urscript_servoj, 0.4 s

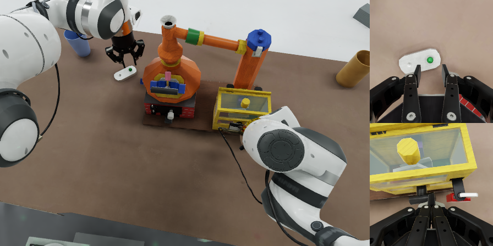R joints 36 -7 -5 -142 -48 155 76, 485 -130 114, 54 -1 -84, -5 -100 -2, 0. L joints -11 34 0 -81 1 116 -38, 711 323 58, 0 2 -100, 49 -87 -2, 40. Camera 140 4 763, 45 8 -89, 19 -98 1
servoj([0.6260, -0.1278, -0.0851, -2.4775, -0.8310, 2.7128, 1.3214]) # right
rq_move(255) # right
servoj([-0.1916, 0.5987, -0.0043, -1.4216, 0.0242, 2.0309, -0.6618]) # left
rq_move(140) # left

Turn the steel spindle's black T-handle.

servoj([-0.1715, 0.6055, -0.0130, -1.4199, 0.0118, 2.0372, -0.6157]) # left
rq_move(139) # left
